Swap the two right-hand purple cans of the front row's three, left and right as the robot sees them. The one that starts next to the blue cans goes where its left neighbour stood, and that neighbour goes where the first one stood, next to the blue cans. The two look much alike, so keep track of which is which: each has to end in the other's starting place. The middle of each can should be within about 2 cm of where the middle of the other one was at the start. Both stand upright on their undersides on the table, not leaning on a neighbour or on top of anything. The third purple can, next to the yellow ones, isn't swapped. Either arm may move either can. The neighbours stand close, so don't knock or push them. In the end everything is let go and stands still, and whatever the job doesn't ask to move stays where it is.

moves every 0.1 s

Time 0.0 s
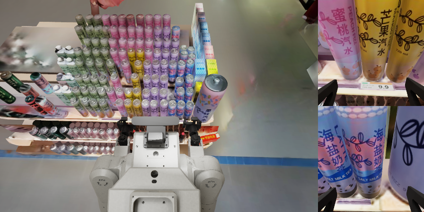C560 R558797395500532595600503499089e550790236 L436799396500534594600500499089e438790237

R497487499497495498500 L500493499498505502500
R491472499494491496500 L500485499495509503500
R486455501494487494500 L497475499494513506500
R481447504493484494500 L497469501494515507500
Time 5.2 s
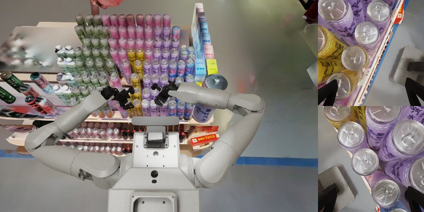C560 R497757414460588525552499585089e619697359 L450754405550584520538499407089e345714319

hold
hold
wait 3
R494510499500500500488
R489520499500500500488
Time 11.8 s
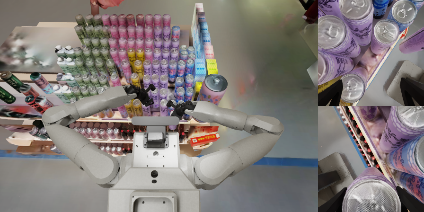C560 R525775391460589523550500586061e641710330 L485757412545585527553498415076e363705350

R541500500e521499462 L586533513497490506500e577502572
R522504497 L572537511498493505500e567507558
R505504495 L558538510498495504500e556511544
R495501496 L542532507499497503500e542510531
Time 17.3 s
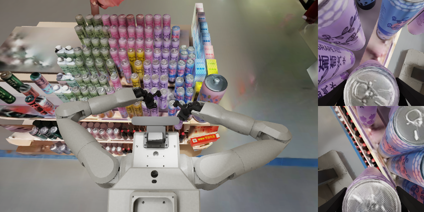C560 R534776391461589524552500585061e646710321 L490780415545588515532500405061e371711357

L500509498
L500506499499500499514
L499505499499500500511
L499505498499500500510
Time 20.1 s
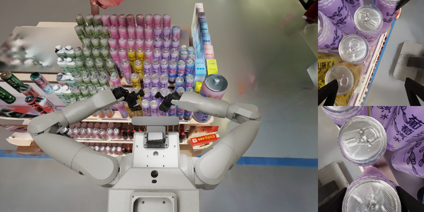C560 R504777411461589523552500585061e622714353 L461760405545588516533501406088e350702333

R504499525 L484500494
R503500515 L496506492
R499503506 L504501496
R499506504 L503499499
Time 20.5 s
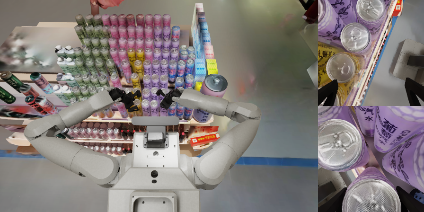C560 R505778416461589523552501585061e621713354 L457761403544588516534500406088e347703328

R500507504e499498502 L503499499
R501507502 L502499499
R501504502
R502505502
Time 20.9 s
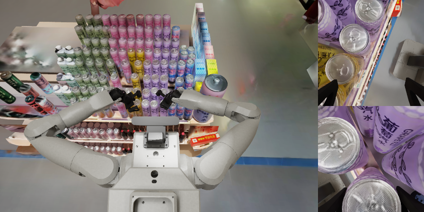C560 R505780417461589524552500585061e621713355 L458761403545588516533500406088e348703329

R501505501500500500514
R501505500500500500512
R502504500499500500511
R505508497
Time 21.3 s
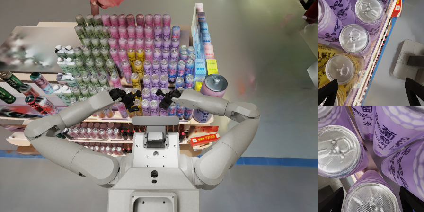C560 R503779418459587525552500586071e621713355 L458761403545588516533500406088e348703329

R505509497498500498500
R505509498498501497500
R504507499
R502505498
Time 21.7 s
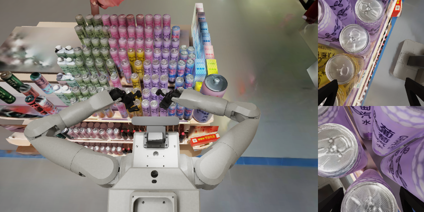C560 R504780418460588525552500585071e621713355 L458761403545588516533500406088e348703329

R501503498
R501503498
R501502499
hold
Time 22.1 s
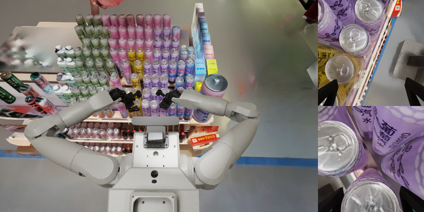C560 R504780417460588525552500585071e621713355 L458761403545588516533500406088e348703329

hold
hold
R501494499
R503487499
R505476498
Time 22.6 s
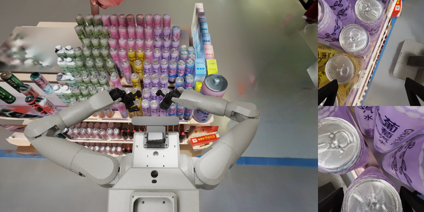C560 R505780417461589523552501585071e621713355 L458761403545588516533500406088e348703329

R505466498
R516461485
R525463470
R534476458501500501519
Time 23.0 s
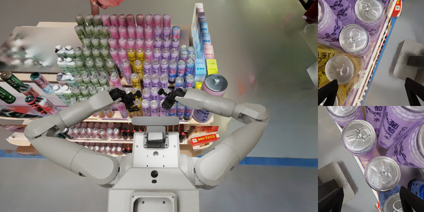C560 R509765408460588524551500586076e629707348 L458761403545588516533500406088e348703329

R540487458501500500519
R536495463500501500510
R529498469
R515498485
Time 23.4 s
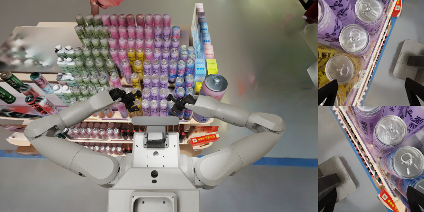C560 R523763395460588525553500585089e640705333 L458761403545588516533500406088e348703329

R505499496
R498498498
R498498499
hold
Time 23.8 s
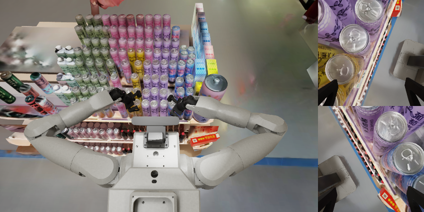C560 R523763394460588525553500585089e641705332 L458761403545588516533500406088e348703329

hold
hold
hold
hold
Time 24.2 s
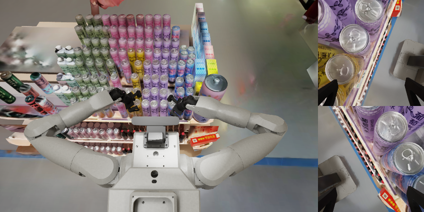C560 R523763394460588524553500585089e641705332 L458761403545588516533500406088e348703329

hold
hold
hold
hold
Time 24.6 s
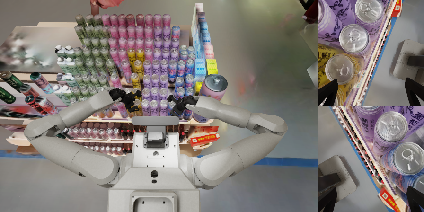C560 R523763394460588525553500585089e641705332 L458761403545588516533500406088e348703329

hold
hold
hold
hold
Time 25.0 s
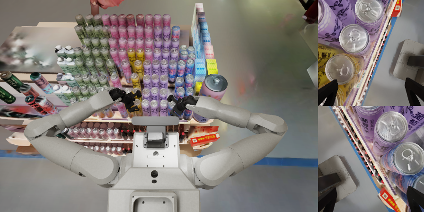C560 R523763394460588524553500585089e641705332 L458761403545588516533500406088e348703329

done
